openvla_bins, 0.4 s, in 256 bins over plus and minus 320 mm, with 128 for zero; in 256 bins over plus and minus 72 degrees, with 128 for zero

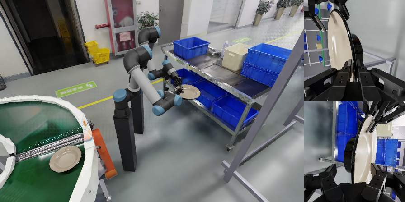R 245 -41 1431, 67 0 74, 34 -89 -31, 68. L 267 -125 1541, 46 85 -27, -27 42 86, 8. Camera 1165, 0 -78 -62

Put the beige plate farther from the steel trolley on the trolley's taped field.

128 128 128 128 128 128 204 153 125 133 128 119 121 0
